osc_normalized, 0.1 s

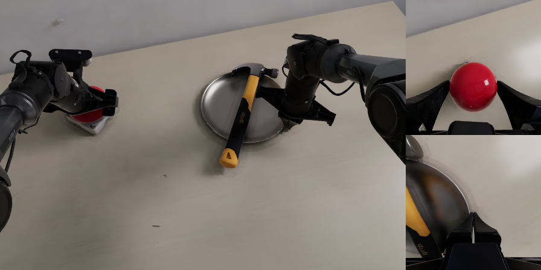R 414 -304 16, 5 -6 -100, -66 -75 1, 0. L 549 118 43, 40 -13 -91, -32 -95 0, 99. Camera 14 -4 710, 51 -13 -85, -25 -97 0

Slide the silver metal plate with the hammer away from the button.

[-0.027, -0.027, 0.038, -0.041, -0.037, -0.001, 1.00, -0.004, 0.003, 0.061, 0.001, 0.007, 0.000, -1.00]
